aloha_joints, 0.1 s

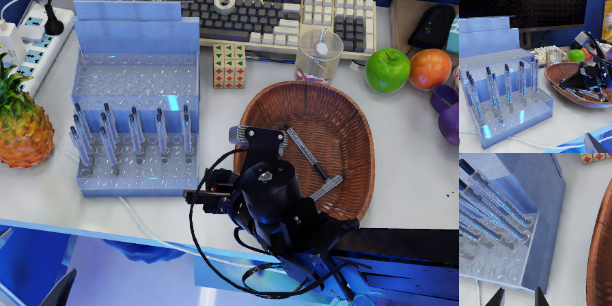R joints 42 99 45 27 11 36, 370 -21 96, 76 43 -49, 20 -87 -46, 20. L joints -19 3 1 2 15 2, 216 185 185, 83 -55 -2, -55 -83 -1, 88. Camera -3 -1 724, 55 -5 -83, -4 -100 4
[-0.327, 0.055, 0.019, 0.040, 0.267, 0.028, 1.00, 0.726, 1.722, 0.777, 0.467, 0.190, 0.631, 0.23]

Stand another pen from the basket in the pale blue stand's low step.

[-0.327, 0.055, 0.019, 0.040, 0.267, 0.028, 1.00, 0.639, 1.657, 0.782, 0.294, 0.075, 0.690, 0.24]
